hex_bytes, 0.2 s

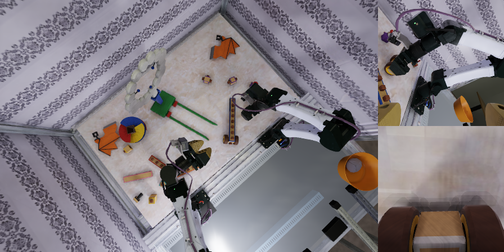R 342 918 192, -1 100 1, 75 0 66, 92. L 58 683 -9, 80 3 60, 34 -84 -41, 66. Camera 950, -1 99 11, 100 1 0

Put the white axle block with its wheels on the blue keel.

8008018048017FC8070928008008008008008004E9
